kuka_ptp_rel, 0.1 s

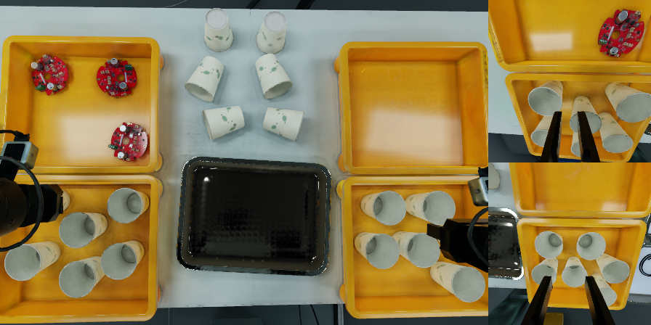R joints 1 -39 -28 -133 -53 109 -79, 203 -381 176, 10 4 -99, 1 -100 -3, 45. L joints -13 47 9 -120 43 106 71, 261 369 131, 2 7 -100, -1 -100 -7, 19. Camera 293 8 691, 7 -3 -100, -1 -100 3

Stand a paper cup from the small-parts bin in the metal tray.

L: PTP_REL {A1 0.01, A2 -0.03, A3 0.03, A4 -0.02, A5 0.03, A6 -0.21, A7 0.01}
L: GRIP(18.6)
